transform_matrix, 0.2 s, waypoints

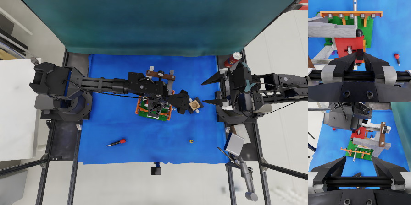R 4 -198 301, 1 81 -59, 100 0 2, 64. L -24 -4 200, 0 1 -100, -98 19 0, 15. Camera -147 15 801, 21 -2 -98, 2 -100 2
right matrix: -0.013 1.000 0.013 0.004 0.587 -0.003 0.810 -0.198 0.809 0.018 -0.587 0.301; gripper: 0.064
left matrix: -0.187 -0.982 -0.001 -0.024 -0.982 0.187 0.008 -0.004 -0.007 0.003 -1.000 0.200; gripper: 0.015

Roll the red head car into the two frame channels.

right matrix: -0.008 1.000 0.018 0.005 0.582 -0.010 0.813 -0.198 0.813 0.017 -0.582 0.301
left matrix: -0.175 -0.985 -0.003 -0.012 -0.985 0.175 0.001 -0.006 0.000 0.003 -1.000 0.201; gripper: 0.000
